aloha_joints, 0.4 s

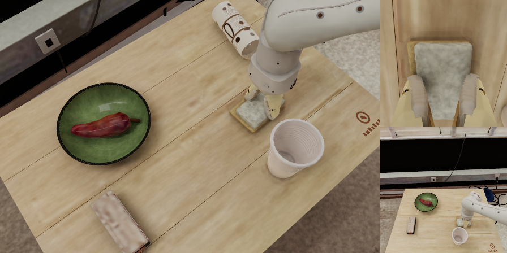R joints -25 53 57 86 -44 66 -51, 507 -175 26, -1 0 -100, -100 -4 1, 55. Camera 308 216 704, 35 -30 -89, -65 -76 1
[-0.432, 0.919, 0.988, 1.496, -0.769, 1.160, -0.885, 0.38]

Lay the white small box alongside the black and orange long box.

[-0.432, 0.867, 1.018, 1.504, -0.734, 1.197, -0.924, 0.10]
